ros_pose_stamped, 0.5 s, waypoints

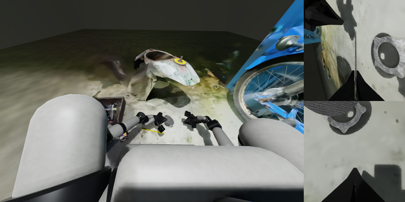R 446 -231 61, 21 59 -78, 94 -35 -2, 0. L 448 -60 105, 24 -83 -51, -15 48 -86, 2. Base. Camera 69 60 739, 68 0 -73, 1 -100 1
right_pose: {position: {x: 0.4459, y: -0.2306, z: 0.0605}, orientation: {x: -0.777, y: -0.534, z: -0.271, w: 0.197}}
right_gripper: {position: 0.0000}
left_pose: {position: {x: 0.4478, y: -0.0605, z: 0.1053}, orientation: {x: -0.128, y: 0.858, z: -0.492, w: 0.068}}
left_gripper: {position: 0.0019}
base: {forward: 0.0000, left: 0.0000, turn_left: 0.000}

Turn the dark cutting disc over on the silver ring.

right_pose: {position: {x: 0.4385, y: -0.2417, z: 0.0648}, orientation: {x: -0.776, y: -0.531, z: -0.277, w: 0.199}}
left_pose: {position: {x: 0.4529, y: -0.0572, z: 0.1141}, orientation: {x: -0.102, y: 0.859, z: -0.498, w: 0.060}}
left_gripper: {position: 0.0000}
